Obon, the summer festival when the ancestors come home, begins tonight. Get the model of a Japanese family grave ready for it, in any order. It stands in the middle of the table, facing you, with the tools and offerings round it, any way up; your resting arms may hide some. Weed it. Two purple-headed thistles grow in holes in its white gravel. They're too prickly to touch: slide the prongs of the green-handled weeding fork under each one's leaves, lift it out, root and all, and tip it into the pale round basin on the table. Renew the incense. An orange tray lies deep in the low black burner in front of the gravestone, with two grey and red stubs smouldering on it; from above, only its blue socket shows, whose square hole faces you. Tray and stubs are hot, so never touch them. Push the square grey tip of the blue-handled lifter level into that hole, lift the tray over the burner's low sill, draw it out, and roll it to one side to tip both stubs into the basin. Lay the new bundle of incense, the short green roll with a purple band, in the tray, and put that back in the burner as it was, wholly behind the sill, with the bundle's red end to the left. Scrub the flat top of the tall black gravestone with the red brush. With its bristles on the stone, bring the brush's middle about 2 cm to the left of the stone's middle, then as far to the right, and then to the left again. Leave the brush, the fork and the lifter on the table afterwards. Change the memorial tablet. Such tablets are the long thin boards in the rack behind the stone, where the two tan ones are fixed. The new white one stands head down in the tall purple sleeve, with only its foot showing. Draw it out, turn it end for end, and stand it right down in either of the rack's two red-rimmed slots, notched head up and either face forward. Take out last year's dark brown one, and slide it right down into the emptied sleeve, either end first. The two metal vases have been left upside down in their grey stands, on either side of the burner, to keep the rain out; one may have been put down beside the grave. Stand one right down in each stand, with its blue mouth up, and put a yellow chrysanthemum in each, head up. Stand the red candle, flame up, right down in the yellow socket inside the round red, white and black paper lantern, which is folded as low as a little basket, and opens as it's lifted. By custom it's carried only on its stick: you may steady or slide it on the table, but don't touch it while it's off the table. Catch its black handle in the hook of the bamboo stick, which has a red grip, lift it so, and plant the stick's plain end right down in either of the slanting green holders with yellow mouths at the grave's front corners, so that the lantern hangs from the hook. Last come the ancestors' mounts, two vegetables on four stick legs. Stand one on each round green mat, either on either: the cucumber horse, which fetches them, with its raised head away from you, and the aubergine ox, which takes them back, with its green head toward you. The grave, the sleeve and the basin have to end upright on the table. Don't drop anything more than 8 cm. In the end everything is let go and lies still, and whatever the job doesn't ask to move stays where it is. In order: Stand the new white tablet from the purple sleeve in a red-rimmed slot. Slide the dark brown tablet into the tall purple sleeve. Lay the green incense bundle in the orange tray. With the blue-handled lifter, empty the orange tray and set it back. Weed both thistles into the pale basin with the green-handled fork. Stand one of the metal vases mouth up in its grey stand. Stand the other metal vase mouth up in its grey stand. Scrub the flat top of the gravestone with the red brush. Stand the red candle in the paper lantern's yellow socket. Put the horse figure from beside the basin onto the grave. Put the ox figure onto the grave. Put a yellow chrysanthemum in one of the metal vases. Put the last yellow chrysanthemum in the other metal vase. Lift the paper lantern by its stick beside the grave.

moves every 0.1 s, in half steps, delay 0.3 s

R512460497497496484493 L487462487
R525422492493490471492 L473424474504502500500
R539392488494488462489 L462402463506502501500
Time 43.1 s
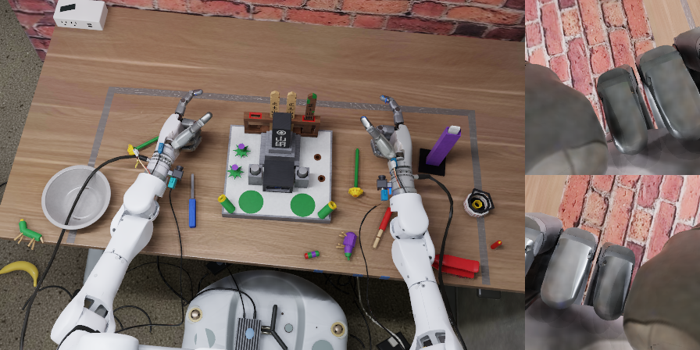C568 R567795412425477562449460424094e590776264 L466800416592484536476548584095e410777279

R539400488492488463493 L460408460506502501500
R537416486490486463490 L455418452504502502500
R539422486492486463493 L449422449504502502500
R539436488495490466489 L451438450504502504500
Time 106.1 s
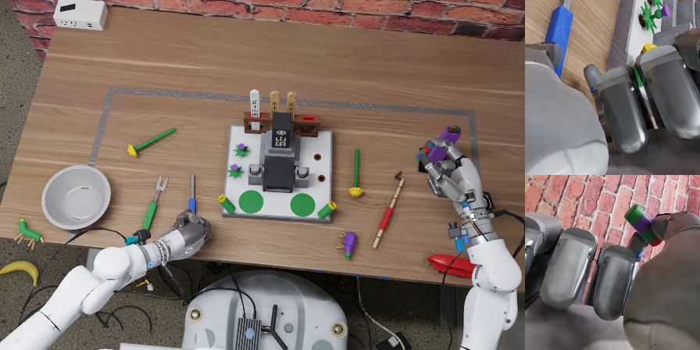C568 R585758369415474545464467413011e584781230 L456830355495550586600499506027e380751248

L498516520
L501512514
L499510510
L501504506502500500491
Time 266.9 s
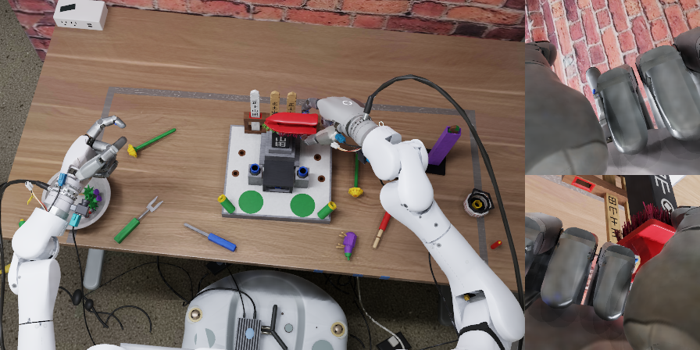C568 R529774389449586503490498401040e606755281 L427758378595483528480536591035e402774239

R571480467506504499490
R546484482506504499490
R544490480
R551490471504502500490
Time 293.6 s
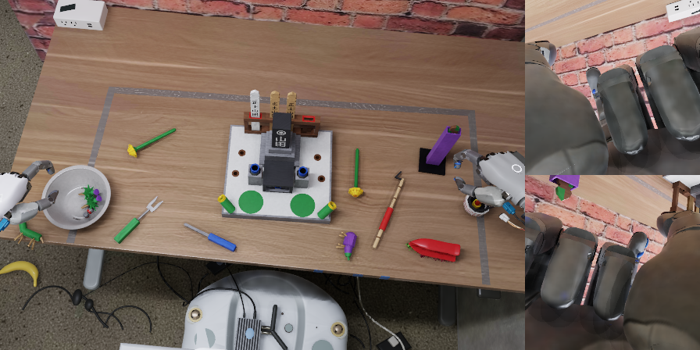C568 R606770364443576531494535406017e621741237 L382782358537582544487458590035e385753230

R478484504493506529500 L458540486492514525500
R482492502494504523500 L465530489494510519500
R482496500494502523500 L467530491494512517500
R480488502493504529500 L463546487490514521500
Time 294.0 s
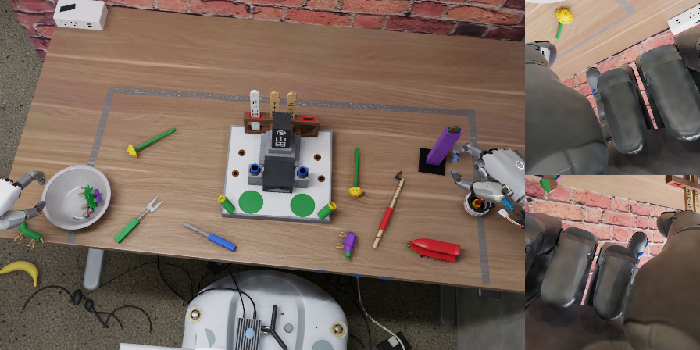C568 R602766365429564531483528405017e620742236 L374790354526590536503461592033e380749238

R482492502494504523500 L467538491490512517500e477458534
R482494502494504523500 L471540493487510515500e477450534
R482492502492506527500 L466558485482512520500
R482494500492504525500 L468560481482512518500
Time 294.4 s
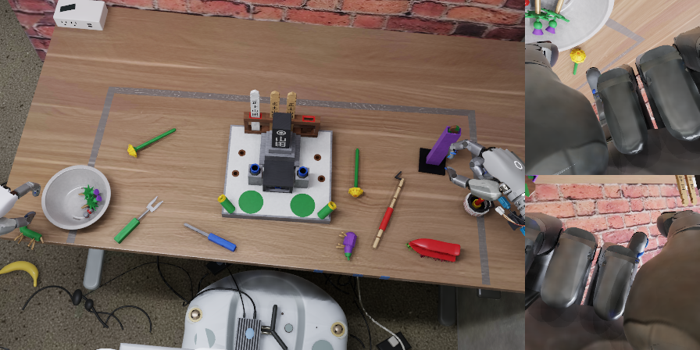C568 R599763366420552531477521405017e620744234 L367797352517594530516468593033e377743246

R482494500494504525500 L473554487483510514500
R482494502494504525500 L473558491481510514500e491464553
R482496502494504525500 L475562488481508514500e495466553
R484494502494504525500 L472568485477508516500
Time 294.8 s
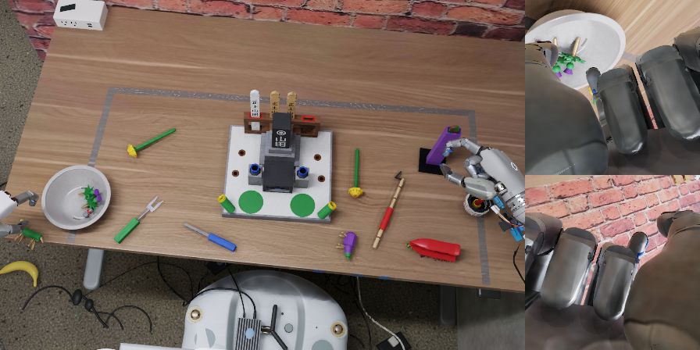C568 R596761366413538532470512405017e618746232 L361808350507598517526481595033e374736254

R486496501494504523500 L474570482477506514500
R486498501494504521500 L479554490483504512500
R488498501496504516500 L484542498487504509500
R492500499499502508500 L492522501492502505500
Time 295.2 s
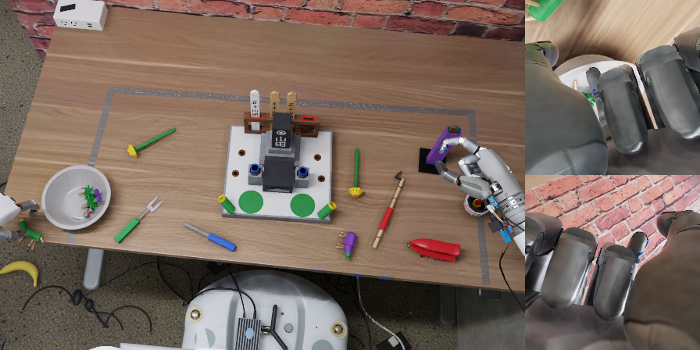C568 R593760367409525534466503406017e617748231 L356821347498600503532498595033e374733264

R490496499496504518500 L498504504
R484494502493506533500
R478498502492506539500e480530484
R478500502491506537500
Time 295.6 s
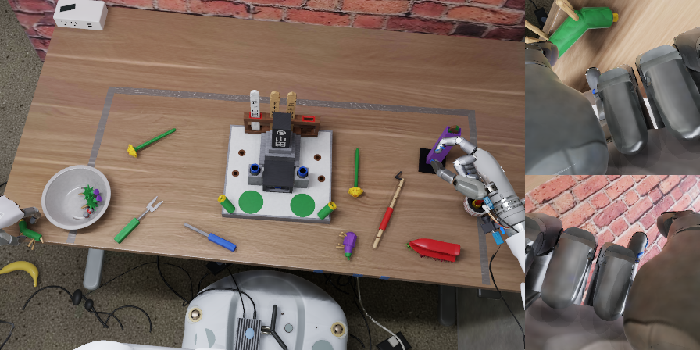C568 R592759367408516535464498407017e616750229 L354825347495600499533503594033e375734269

R486496501494504523500
R486496501494504521500
R488496503493506529500
R488500499494504525500
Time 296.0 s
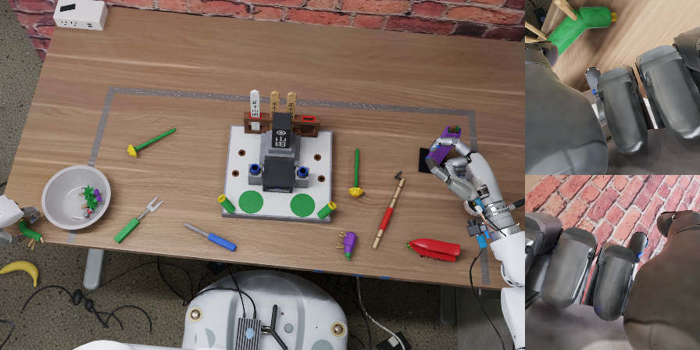C568 R588759368408497538462484409017e613754227 L354825347495600499533503594033e375734269

R486502499494506527500
R486500501493508533500
R486504499494504523500
R494504499497500508500
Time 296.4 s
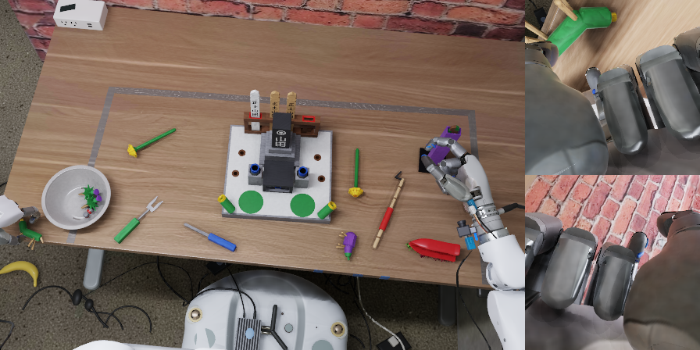C568 R586757368411482543462474411017e611757225 L354825347495600499533503594033e375734269

hold
hold
hold
hold
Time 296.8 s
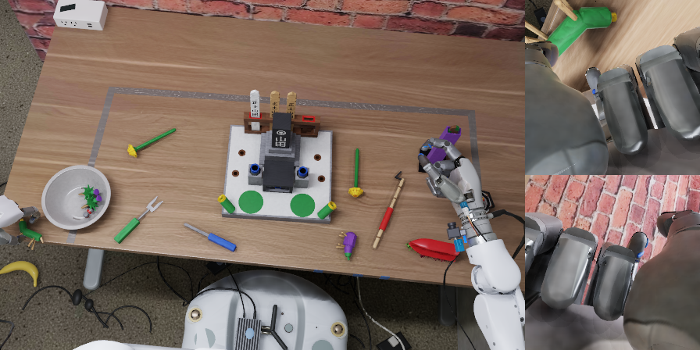C568 R584758368414475545464467413017e609759224 L354825347495600499533503594033e375734270

L498516500500504500500
L496530500500506500500
L498536504500506500500
L499534506
L499528508502504498500
L501524506
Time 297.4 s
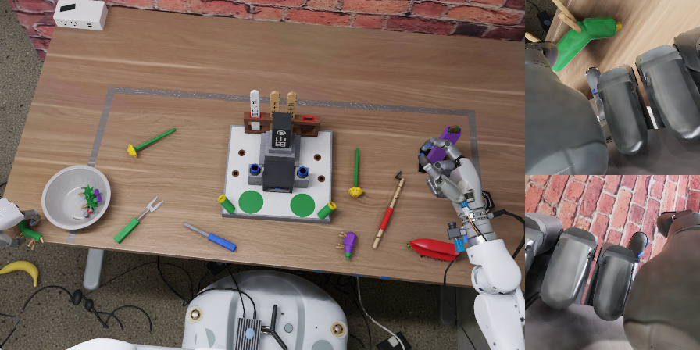C568 R585758368414474545464467413018e609759224 L353830346495600498536504593033e376736274

L503516510
L501512508
L500508504500500500495
L500504504500500502495
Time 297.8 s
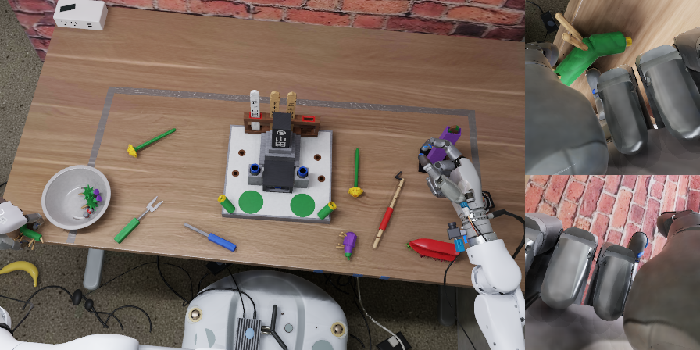C568 R585758368414475545464467413018e609759224 L353834346496600499538503592033e378739279

L500502502500500502491
L500502498500500500491
L500502500500500500491
L500502502502500500492
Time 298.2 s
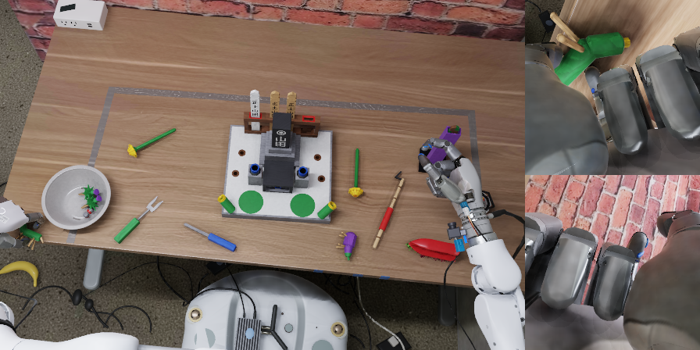C568 R585758368414475545464467413018e609759224 L353835347495600499538503592023e379739280

L502502502502500500494
L502502500500500500495
L500502500500500500495
L500502500500500500495
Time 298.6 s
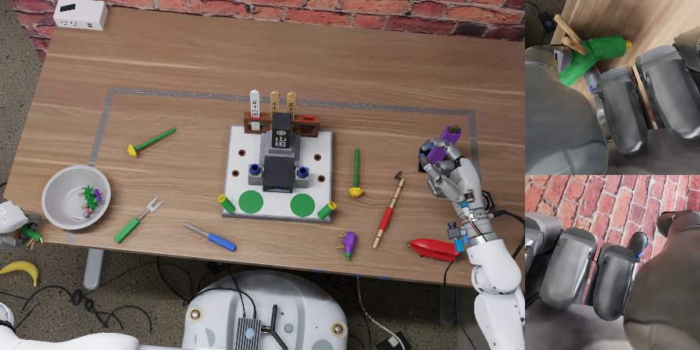C568 R585758368414475545464467413018e609759224 L353835347496600499538502593015e379739280

L500486500500500500505
L502470502
L500450500
L500444498
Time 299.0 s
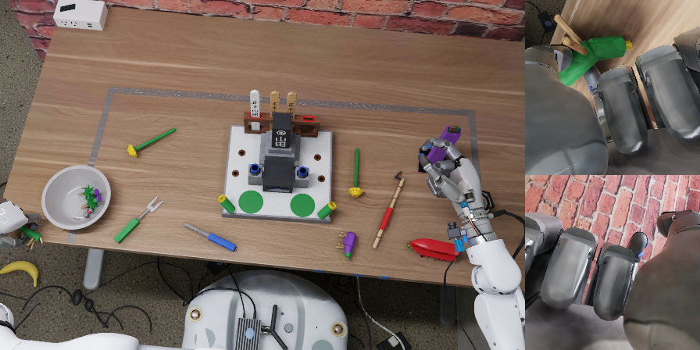C568 R585758368414475545464467413018e609759224 L353835347496600499538502593015e378738279

L498464496
L498490496
L502502496
L502502500
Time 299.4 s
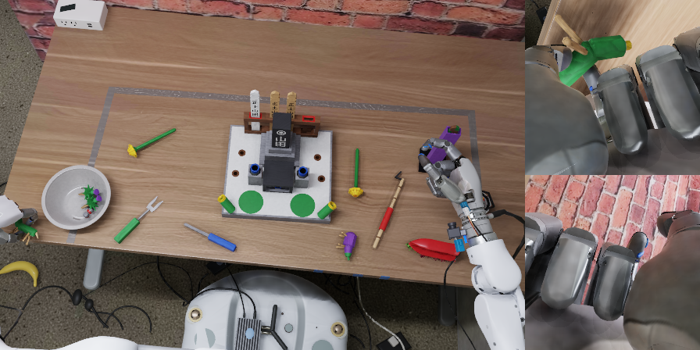C568 R585758368414475545464467413018e609759224 L353825347495600500538502593015e376735275

hold
hold
hold
hold
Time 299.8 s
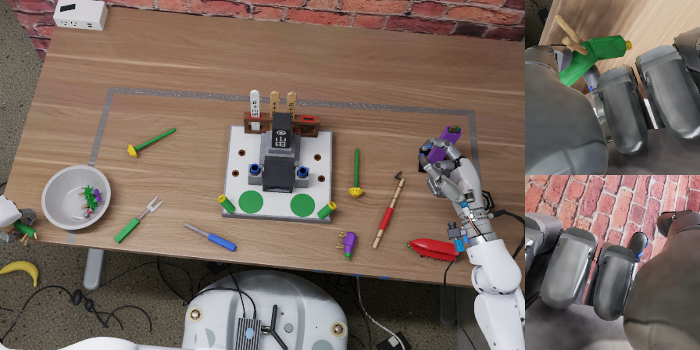C568 R585758368414475545464467413018e609759224 L353825347495600499538503593015e376734274

R490494499509500491500 L522480502502504496500
R480490496517498484500 L540456502505508491500
R474484496521498484500 L548444501507510489500
R484490500513500491500 L528468495503506494500
R484490500513500491500 L532472495501506494500
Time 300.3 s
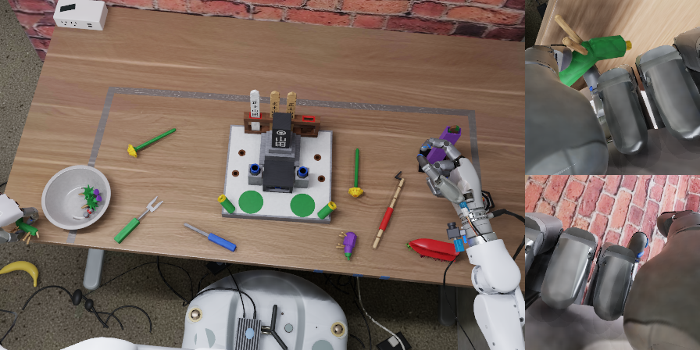C568 R582757368412478542463476410018e608760224 L358819348500600502540498591015e375732272

R478488496517500486500 L546462502503508492500
R472484497519498484500 L557450505507510489500
R484488500511498491500 L536470501503506494500
R484490500513500491500 L538474498503504494500
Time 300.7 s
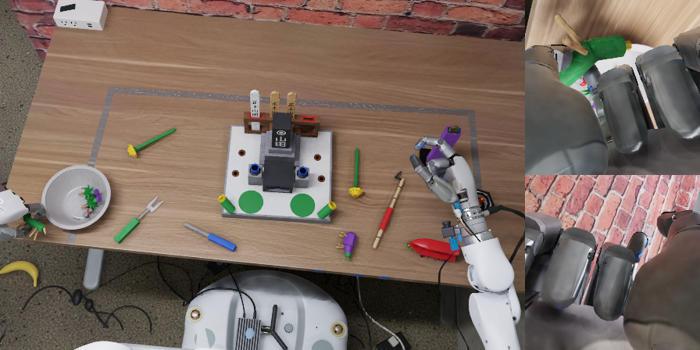C568 R579756367410482540462488409018e607762226 L365813348505600505544494590015e374729268

R474490496517500486500 L552470501505506491500
R467488495521498484500 L565458504507508489500
R480488498513498491500 L541472504505506493500
R480490498513500491500 L541474504505506493500
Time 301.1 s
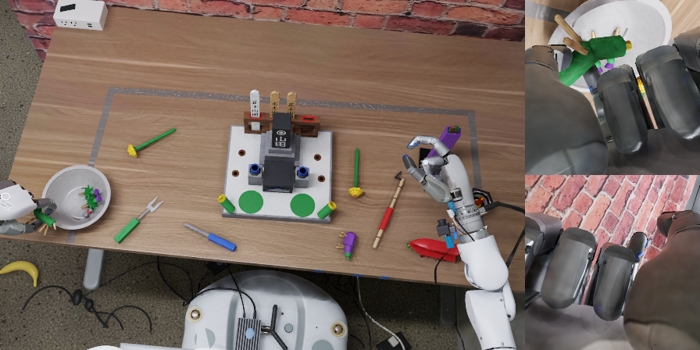C568 R574754366408486538462500408018e606763228 L374807348511599507547488588015e373728264

R471490495517500486500 L555472505505506491500
R465488495521498484500 L569464506507508489500
R480490498513498491500 L542478502503506494500
R478490498513498491505 L542480502503506494500
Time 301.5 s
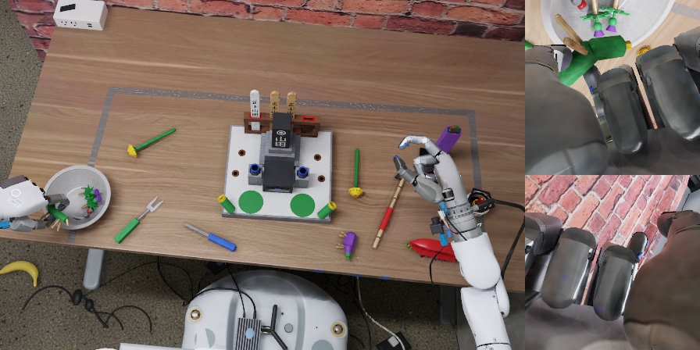C568 R569753365407492536463513408018e605766230 L384801349517598510549482585015e373729260

R469490495517498486505 L557476503505506493500
R461488494521498486500 L571470505507508491500
R478490498513500491500 L544482502503506494500e497490492
R476492498513500491500 L545484504503506494500e497488494
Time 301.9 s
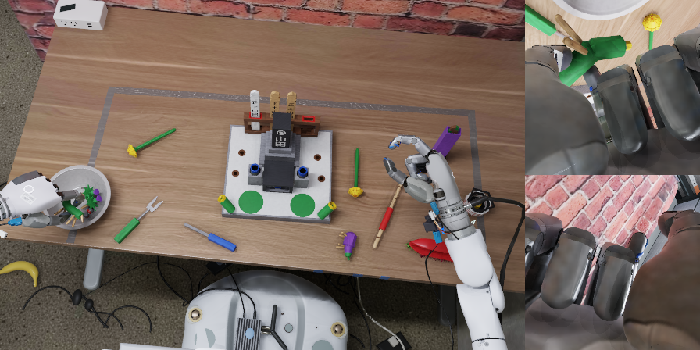C568 R563751364406498534467528410021e603768233 L396795350524596513552476582015e373730257

R467492495517498486500 L557482505503506494500
R459490494521498484500 L571476503505508491500
R476492496513500491500 L544486502503504494500
R476490496513498493500 L546488502503504494500
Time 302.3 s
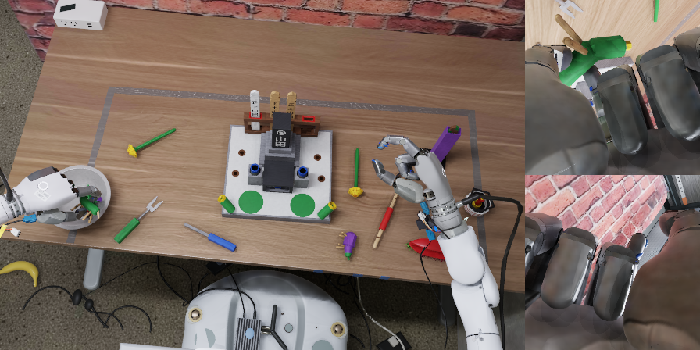C568 R558751363406503533470539413021e602770235 L405792351529595514554471579015e372730256

R465492493517498486500 L559486504505506491500
R457492494521498484500 L575480503507508491500
R473490494513498491500 L549488503503504494500
R473490494513498493500 L548488501503506494500
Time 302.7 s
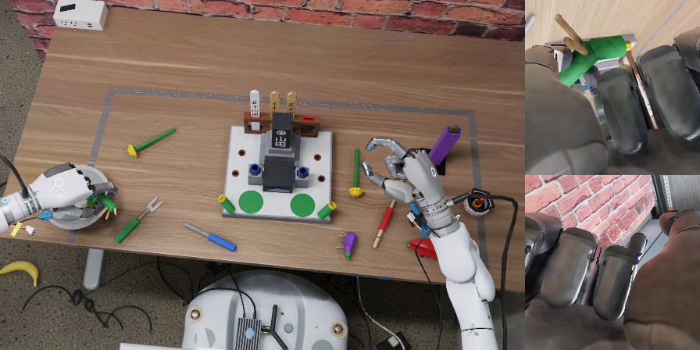C568 R552751363406508533475550417021e600772237 L416789352535592516555466576015e372730255

R463494493517498486500 L559490504505506491500
R457494494521498484500 L577480505507508489500
R474492496515498491500 L551488503503506494500e504522504
R471490495515498493505 L551490503503506494500e507526507
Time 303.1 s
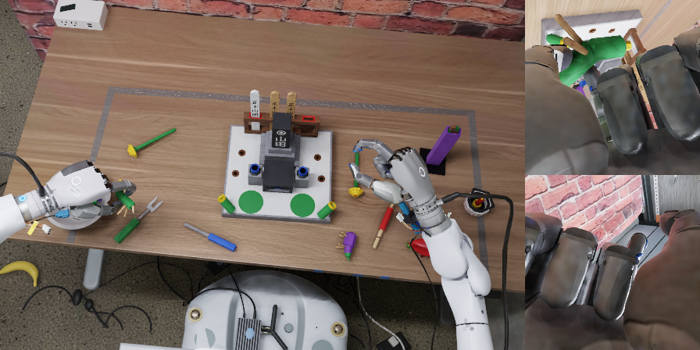C568 R544751361407515533482562423021e598774240 L429785353541589518555459573015e373732255

R463498493517498486505 L563486508505506489500
R455496492519498484500 L577482507507508487500
R471490493513498491500 L551488503505506493500
R471490493515498491500 L552490501505508493500e509528511
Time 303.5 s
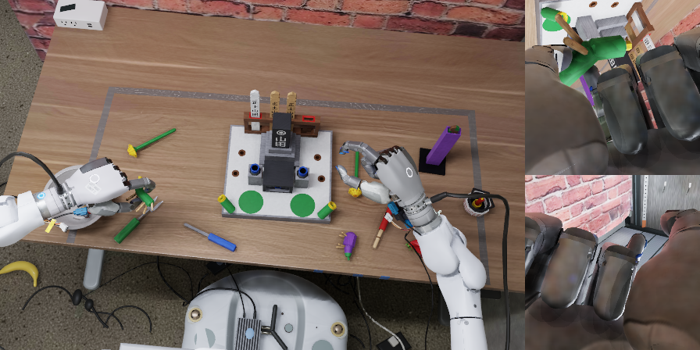C568 R538752360408520534489571430025e595776243 L440783354547586519556454569015e374735256

R463496491519498486500 L563490506505508491500e511538515
R455494490521496486500 L579486507507510487500
R471490493513496493500 L551488505505506491500
R469492493515498491500 L551492503505506491500
